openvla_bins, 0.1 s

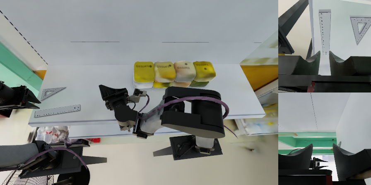R -153 -12 557, -41 -81 42, -1 47 88, 51. L -433 52 530, -3 48 87, -16 -87 47, 22. Camera 618, 5 -46 -88

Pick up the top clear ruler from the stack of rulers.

128 128 128 128 128 129 148 128 128 128 128 128 128 63
